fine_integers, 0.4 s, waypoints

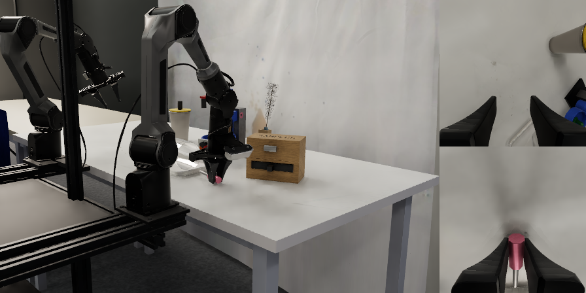R 252 -213 19, 4 16 -99, -99 13 -2, 18. L 250 348 180, 45 -1 -89, 80 -43 41, 44. Camera -523 -1103 349, 65 73 -20, 75 -66 0
25209,-21279,1894,-19773,22581,1477,1772,24955,34807,18010,23986,15033,5667,4396

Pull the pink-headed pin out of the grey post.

25091,-21263,1452,-19752,22583,1444,3686,24968,34790,18002,23997,15036,5657,4490
